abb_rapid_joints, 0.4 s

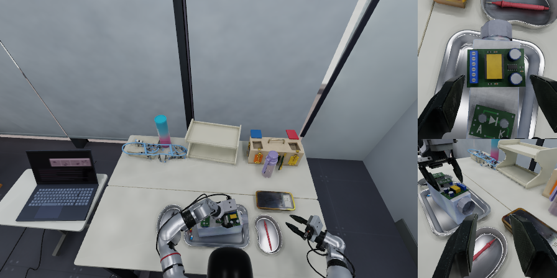R joints -34 -99 61 20 102 -27 71, 283 -264 192, 59 79 -17, 80 -60 -1, 35. L joints -86 39 -60 7 -52 59 -39, 316 -24 121, 11 -60 -79, -98 -20 1, 74. Camera -75 47 1052, 68 3 -73, 5 -100 0
T_ROB_R: MoveAbsJ [-33.8,-98.7,61.2,20.3,101.6,-27.1,70.7], vmax, fine, tool0;
T_ROB_R: g_MoveTo 34.6;
T_ROB_L: MoveAbsJ [-86.1,39.0,-59.5,7.2,-52.4,58.6,-38.7], vmax, fine, tool0;
T_ROB_L: g_MoveTo 73.7;

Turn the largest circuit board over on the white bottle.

T_ROB_R: g_MoveTo 35.7;
T_ROB_L: MoveAbsJ [-85.2,38.4,-59.6,7.5,-52.2,58.2,-37.5], vmax, fine, tool0;
T_ROB_L: g_MoveTo 74.7;
